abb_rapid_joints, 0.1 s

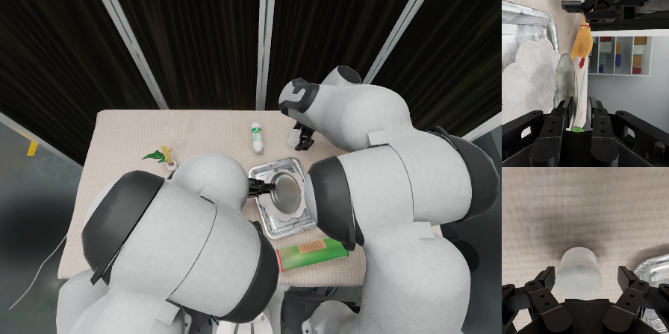R joints 22 35 -17 -112 38 139 20, 594 -151 40, -4 24 -97, -100 -5 3, 75. L joints -66 35 49 -151 -123 83 28, 379 -50 100, 16 -96 -21, 3 -21 98, 21. Camera 117 -1 893, 39 1 -92, 5 -100 1
T_ROB_R: MoveAbsJ [22.4,34.6,-16.6,-112.2,37.6,138.8,20.4], vmax, fine, tool0;
T_ROB_R: g_MoveTo 75.1;
T_ROB_L: MoveAbsJ [-66.3,35.1,48.6,-150.8,-123.1,83.2,27.7], vmax, fine, tool0;
T_ROB_L: g_MoveTo 20.6;

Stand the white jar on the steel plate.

T_ROB_R: MoveAbsJ [21.6,36.3,-15.4,-111.1,39.7,141.0,18.9], vmax, fine, tool0;
T_ROB_R: g_MoveTo 35.3;
T_ROB_L: MoveAbsJ [-72.2,32.5,52.3,-150.3,-121.0,93.4,24.4], vmax, fine, tool0;
T_ROB_L: g_MoveTo 33.9;
